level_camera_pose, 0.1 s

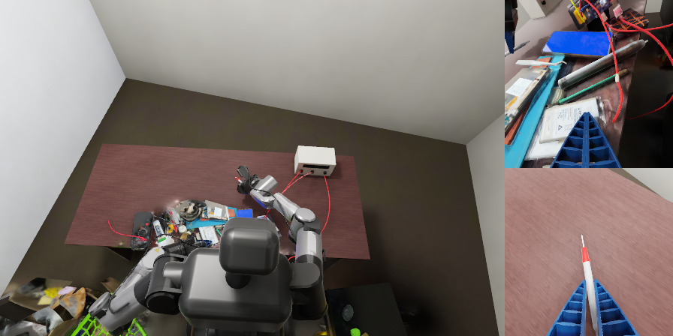R -18 1363 688, -36 79 50, 79 -3 61, 10. L -176 1363 370, 76 50 42, 31 30 -90, 0. Camera 1399, 2 87 50, 100 -2 0
R495841422464579550579497561010 L456841342576550542531530410000

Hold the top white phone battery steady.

R495837422464578551579497561000 L456841343576549542531530410000
